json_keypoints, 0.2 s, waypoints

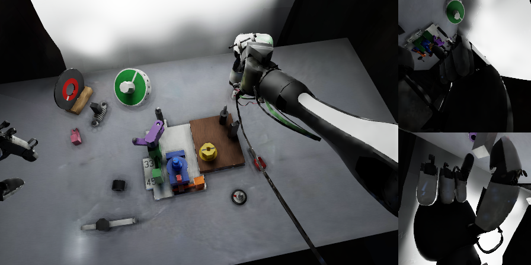R 650 -166 59, 24 47 -85, -89 46 0, 35, tips 43 104 69, 46 44 74, 27 74 4, 40 74 -9, 51 73 -27. L 414 312 186, -22 -64 -73, 79 -56 26, 34, tips 35 -103 70, 35 -43 71, 12 -75 5, 24 -77 -10, 38 -77 -26. Camera 224 18 640, 42 -7 -90, -16 -99 0
{"right": {"points": [620.8, -221.4, 161.4, 674.1, -178.3, 59.1, 625.2, -152.7, 59.3], "thumb": [43.0, 104.0, 69.2], "index": [45.6, 43.6, 74.4], "middle": [26.8, 74.3, 4.5], "ring": [40.2, 74.3, -9.0], "little": [51.4, 72.9, -27.0]}, "left": {"points": [440.0, 389.6, 274.2, 435.3, 297.4, 193.0, 392.8, 327.6, 179.0], "thumb": [34.8, -103.1, 70.4], "index": [35.1, -43.1, 71.5], "middle": [12.3, -74.6, 4.9], "ring": [24.2, -76.5, -9.6], "little": [38.1, -77.5, -25.9]}}

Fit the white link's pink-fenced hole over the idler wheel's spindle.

{"right": {"points": [620.5, -221.6, 152.9, 675.6, -181.4, 49.7, 622.3, -153.4, 49.7], "index": [45.6, 44.1, 74.3]}, "left": {"points": [439.9, 389.5, 274.0, 437.6, 295.4, 193.7, 390.1, 329.2, 178.1], "thumb": [34.9, -102.5, 70.3], "index": [35.1, -43.5, 71.3]}}
